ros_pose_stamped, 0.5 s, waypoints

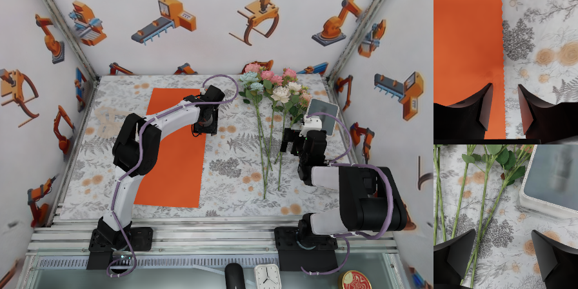R 358 -330 61, 90 -11 -43, -11 -99 4, 92. L 417 30 34, 43 -4 -90, -7 -100 1, 40. Camera -111 -2 852, 50 -1 -87, -1 -100 1
right_pose: {position: {x: 0.3575, y: -0.3303, z: 0.0607}, orientation: {x: 0.845, y: -0.035, z: 0.532, w: 0.045}}
right_gripper: {position: 0.0920}
left_pose: {position: {x: 0.4167, y: 0.0304, z: 0.0344}, orientation: {x: 0.975, y: -0.033, z: 0.221, w: 0.011}}
left_gripper: {position: 0.0401}

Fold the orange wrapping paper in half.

right_pose: {position: {x: 0.3576, y: -0.3303, z: 0.0608}, orientation: {x: 0.845, y: -0.035, z: 0.532, w: 0.045}}
left_pose: {position: {x: 0.4187, y: 0.0344, z: 0.0184}, orientation: {x: 0.973, y: -0.031, z: 0.228, w: 0.001}}
left_gripper: {position: 0.0397}
